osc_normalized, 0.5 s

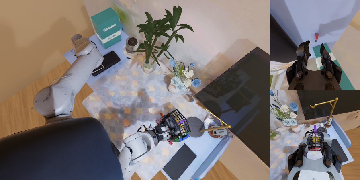R 452 -25 328, 94 3 -34, 3 -100 0, 36. L 192 810 68, 18 38 -91, -20 92 34, 33. Camera 230 -11 1020, 15 33 -93, 91 -41 0

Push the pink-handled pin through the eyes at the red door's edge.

[0.000, 0.000, 0.000, 0.000, 0.000, 0.000, 0.41, -0.004, 0.035, -0.017, 0.002, 0.013, -0.037, 0.46]
